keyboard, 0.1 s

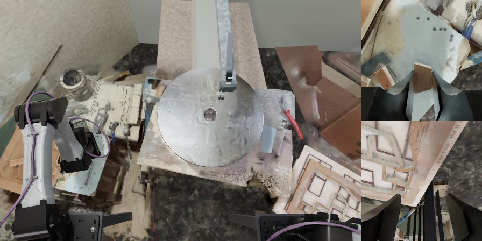R 599 994 -94, 3 100 1, -23 2 -97, 70. L -374 1075 234, -19 85 49, 94 1 34, 25. Camera 738, 0 95 32, 100 0 0

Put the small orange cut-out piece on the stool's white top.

L> f3 s1 x16
